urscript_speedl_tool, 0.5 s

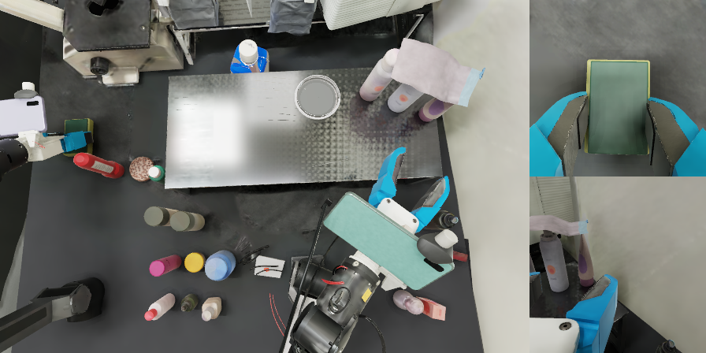R 262 558 98, 60 26 76, 78 0 -62, 74. L -502 820 228, -4 90 44, 100 1 8, 56. Camera 855, -1 99 15, 100 1 0

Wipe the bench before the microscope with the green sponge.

speedl(in_tool([0.000, 0.000, 0.000, 0.00, 0.00, 0.00]), a=5) # right
rq_move(135) # right
speedl(in_tool([0.000, 0.001, 0.000, -0.01, 0.00, 0.01]), a=5) # left
rq_move(179) # left
